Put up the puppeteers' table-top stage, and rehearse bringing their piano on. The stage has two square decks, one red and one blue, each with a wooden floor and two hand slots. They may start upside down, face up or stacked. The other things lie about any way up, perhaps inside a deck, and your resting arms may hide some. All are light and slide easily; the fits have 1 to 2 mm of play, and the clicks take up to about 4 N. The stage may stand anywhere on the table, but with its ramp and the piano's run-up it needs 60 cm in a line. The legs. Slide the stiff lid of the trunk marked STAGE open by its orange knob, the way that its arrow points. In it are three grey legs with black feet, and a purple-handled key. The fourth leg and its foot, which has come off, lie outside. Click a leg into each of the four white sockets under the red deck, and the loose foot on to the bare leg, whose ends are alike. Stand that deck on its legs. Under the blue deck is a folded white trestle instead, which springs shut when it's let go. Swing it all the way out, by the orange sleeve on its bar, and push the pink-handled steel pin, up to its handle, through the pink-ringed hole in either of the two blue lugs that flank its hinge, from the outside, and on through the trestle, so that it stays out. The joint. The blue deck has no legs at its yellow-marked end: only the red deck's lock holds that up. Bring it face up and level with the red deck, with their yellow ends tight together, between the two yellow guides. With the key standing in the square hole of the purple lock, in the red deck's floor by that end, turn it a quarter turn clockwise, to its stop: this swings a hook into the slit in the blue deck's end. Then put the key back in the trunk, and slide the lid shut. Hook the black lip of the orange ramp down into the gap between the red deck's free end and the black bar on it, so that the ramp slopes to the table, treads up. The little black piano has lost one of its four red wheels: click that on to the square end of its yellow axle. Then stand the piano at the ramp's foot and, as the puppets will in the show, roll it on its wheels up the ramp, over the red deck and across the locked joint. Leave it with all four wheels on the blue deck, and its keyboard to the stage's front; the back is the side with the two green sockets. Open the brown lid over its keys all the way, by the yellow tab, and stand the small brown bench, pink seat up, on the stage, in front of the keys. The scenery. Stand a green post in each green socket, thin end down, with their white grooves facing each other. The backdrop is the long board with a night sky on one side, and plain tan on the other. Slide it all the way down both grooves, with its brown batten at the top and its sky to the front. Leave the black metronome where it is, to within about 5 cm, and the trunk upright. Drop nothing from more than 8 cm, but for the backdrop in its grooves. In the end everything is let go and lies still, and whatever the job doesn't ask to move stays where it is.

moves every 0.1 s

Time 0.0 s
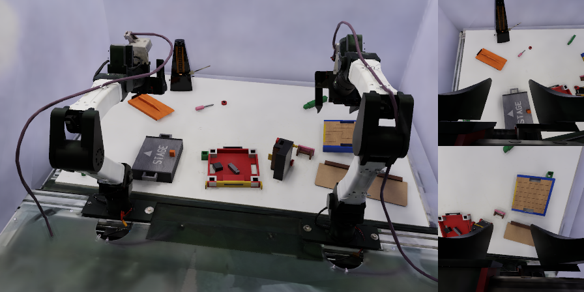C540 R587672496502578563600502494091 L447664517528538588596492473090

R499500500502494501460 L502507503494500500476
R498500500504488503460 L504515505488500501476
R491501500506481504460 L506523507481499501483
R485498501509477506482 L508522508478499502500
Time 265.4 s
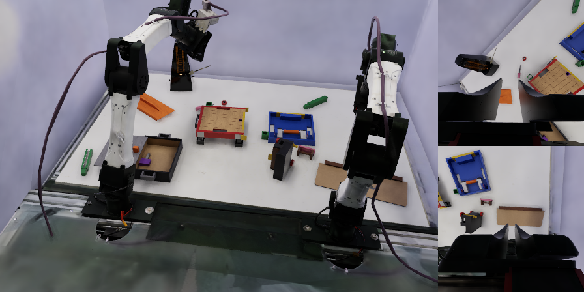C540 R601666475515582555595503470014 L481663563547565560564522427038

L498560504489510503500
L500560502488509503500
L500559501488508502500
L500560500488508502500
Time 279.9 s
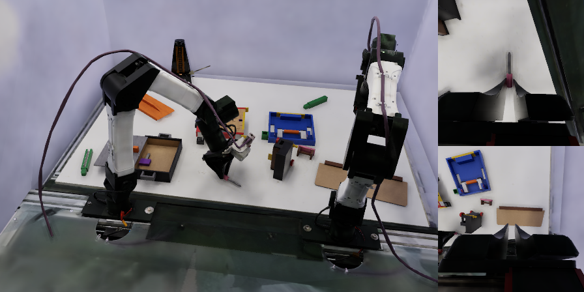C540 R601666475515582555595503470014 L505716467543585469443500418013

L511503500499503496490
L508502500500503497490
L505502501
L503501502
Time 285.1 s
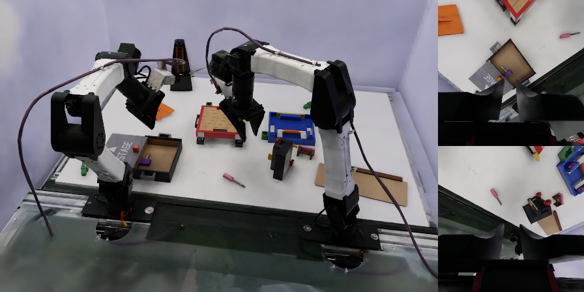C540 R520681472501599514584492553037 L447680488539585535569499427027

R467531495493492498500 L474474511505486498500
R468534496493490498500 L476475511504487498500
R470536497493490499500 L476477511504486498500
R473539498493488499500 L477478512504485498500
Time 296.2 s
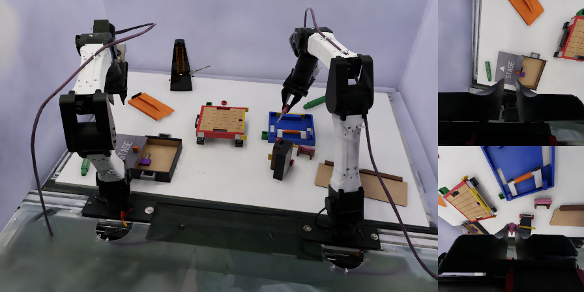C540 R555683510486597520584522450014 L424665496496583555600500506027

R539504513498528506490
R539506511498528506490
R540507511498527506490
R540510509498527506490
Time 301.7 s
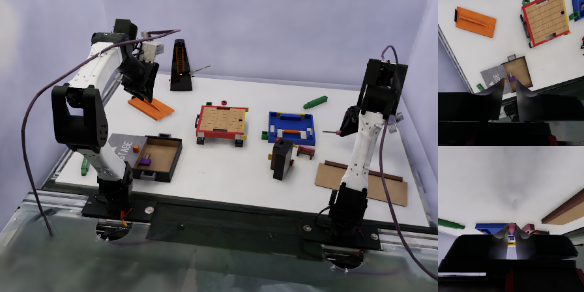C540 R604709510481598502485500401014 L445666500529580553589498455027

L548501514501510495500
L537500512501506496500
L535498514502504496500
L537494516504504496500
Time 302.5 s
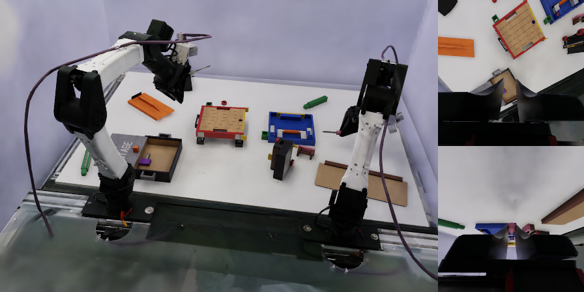C540 R604709510481598502485500401014 L470668505542579545577495437027

L546494517504506496500
L539495514503504496500
L538496514503504496500
L539495515503504496500
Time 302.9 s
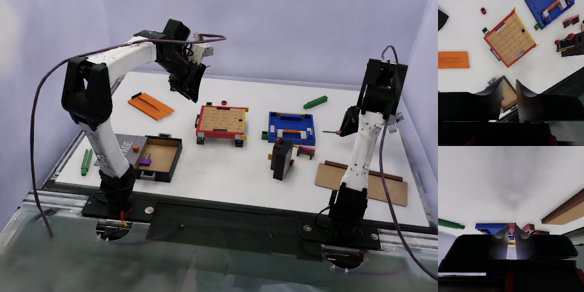C540 R604709510481598502485500401014 L481669507546578542572495431027

L547495517504506495500
L539496513503504495500
L538498513503504496500
L540497513503505495500
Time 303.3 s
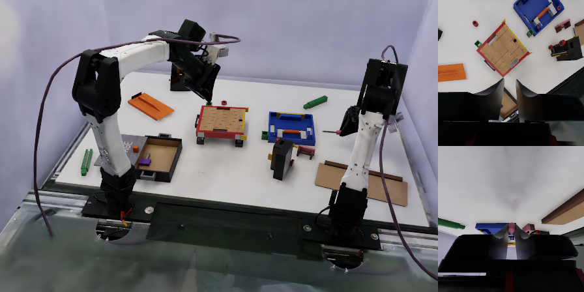C540 R604709510482598503485500401014 L492670510550577540566495425027

L549496516503507495500
L540498513502505496500
L540500512502506496500
L541500510502507495500
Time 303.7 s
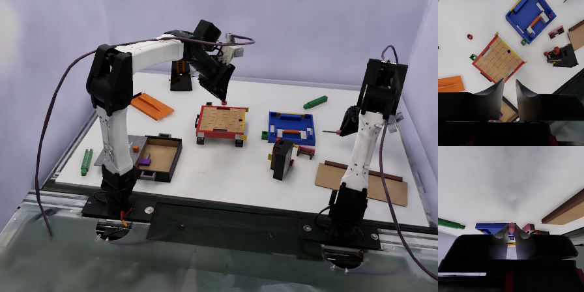C540 R604709510482598503485500401014 L503672514553576537561496421027

L549499512503508495500
L542499509502507495500
L542502508502508495500
L542503508502509495500
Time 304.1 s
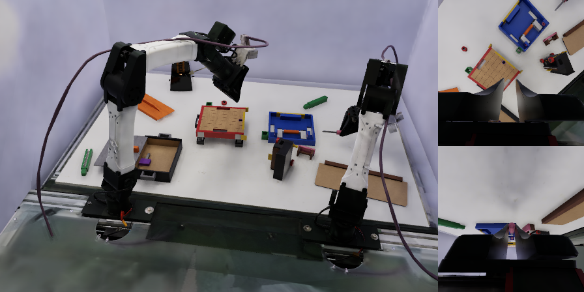C540 R604709510482598503485500401014 L514674516556576534556495418027

L549503511503511495500
L542503508503510495500
L541507507502511496500
L541508506502512496500
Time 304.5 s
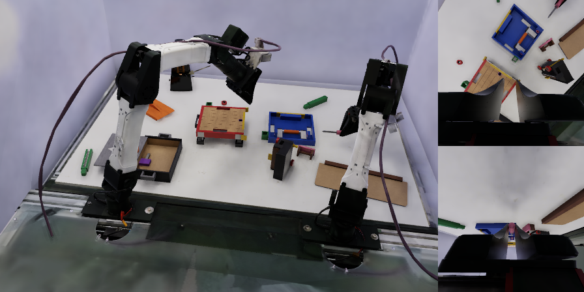C540 R604709510482598503485500401014 L524678519559575530550495414027

L548508509503513495500
L539508505502511496500
L538513503502512496500
L538514504502513495500
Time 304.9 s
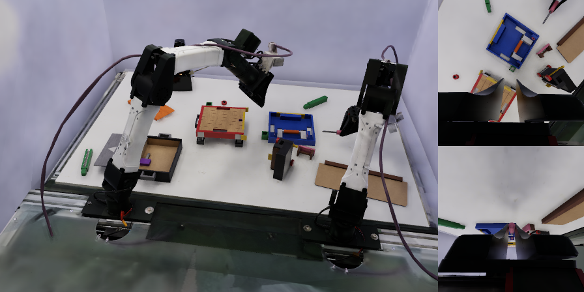C540 R604709510482598503485500401014 L535683522563573525541496409027

L544515507503515494500
L537513504502513495500
L535518501502514496500
L534521500502516496500
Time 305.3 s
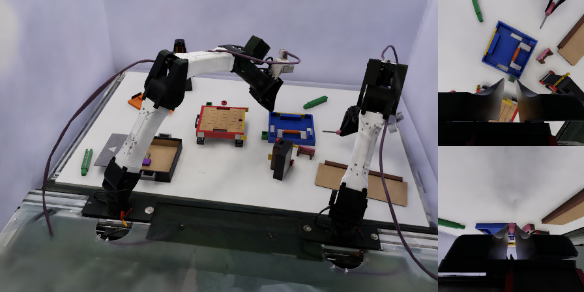C540 R604709510482598503485500401014 L543689524566572520533496406027

L538524502503518495500
L531520501502515495500
L525524498502515496500
L520520497502515495500
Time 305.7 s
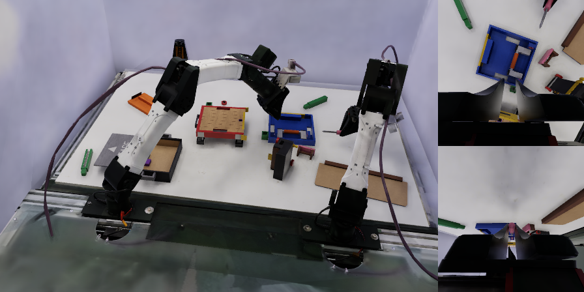C540 R604709510482598503485500401014 L551698526568572512521497402027

L521516499503516494500
L520515499503515494500
L517514499502513495500
L513508498501510495500
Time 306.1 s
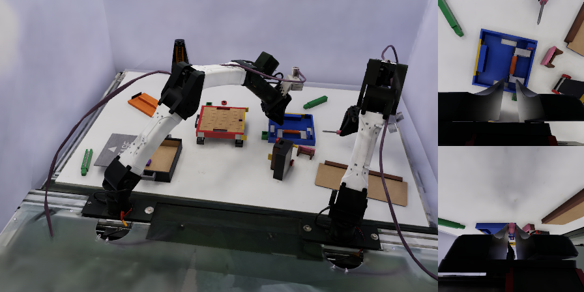C540 R604708510482598503485500401014 L554704526571570506510499400027

L511505498501511495500
L509503498501511495500
L509504498501512495500
L506509496500512497500
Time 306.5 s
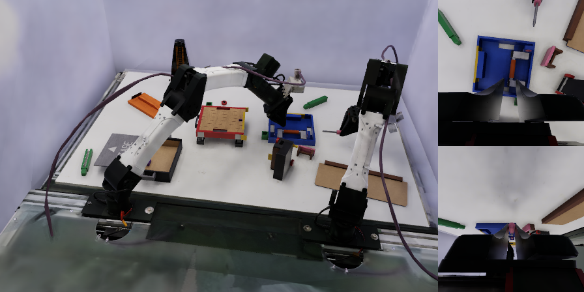C540 R604708510482598503485500401014 L557705526573568502501501400027

L504511496500512497500
L501513496499512498500
L500510496498509499500
L499506497498507499500
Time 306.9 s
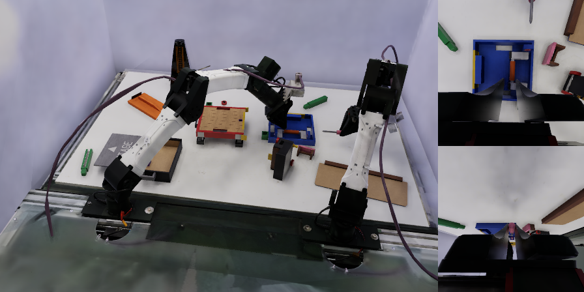C540 R604708510482598503485500401014 L558708526574567496492503400027

L499504496497504499500
L499502495497503499500
L499502495497503499500
L499502496497503499500
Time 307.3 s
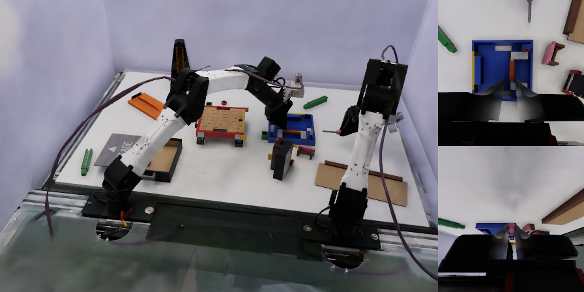C540 R604708510482598503485500401014 L558709526575566495490503401027

L499502496497502500500
L498503498
L499503499
L499502499
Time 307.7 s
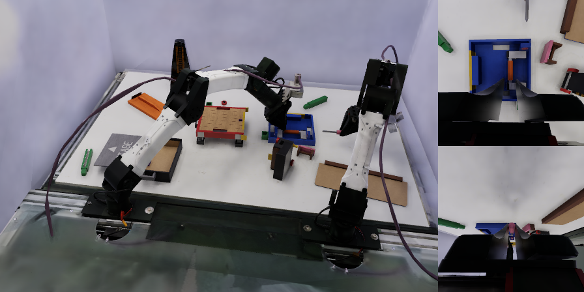C540 R604708510482598503485500401014 L558709525574566492489501401027

hold
hold
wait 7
L506503500
L510506499
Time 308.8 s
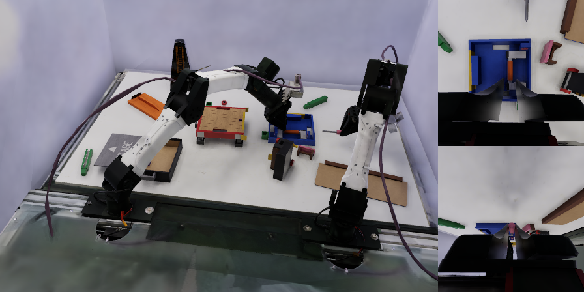C540 R604708510482598503485500401014 L558709526575566492489501401027

L511508498
L509513497499499501500
L509514495
L510511494
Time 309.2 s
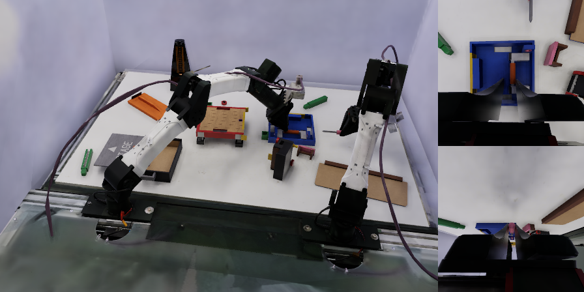C540 R604708510482598503485500401014 L560711527575565492488502401027

L510508494
L509508495
L509508496499497501500
L507509496498497502500
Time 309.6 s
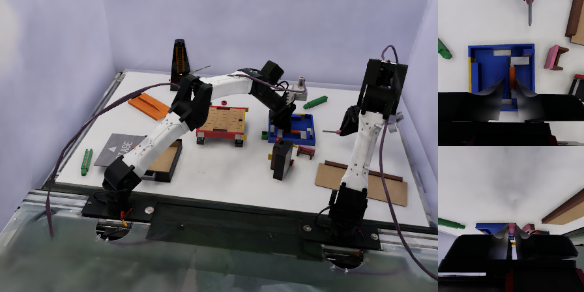C540 R604708510482598503485500401014 L563712526576565492488502401027

L505508496498497502500
L504506496499497502500
L502505496499498502500
L502505496499498502500
